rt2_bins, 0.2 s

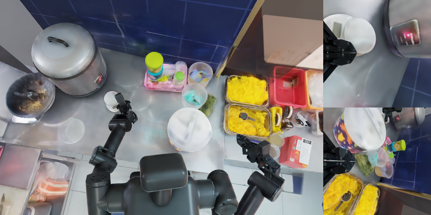R 262 -437 302, 74 32 -59, 38 -92 -2, 0. L 606 267 34, 67 33 -66, 45 -89 1, 0. Camera 67 3 1452, 31 -2 -95, -3 -100 1

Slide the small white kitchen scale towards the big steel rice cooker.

0 128 128 128 128 128 128 255 127 132 128 128 128 130 255
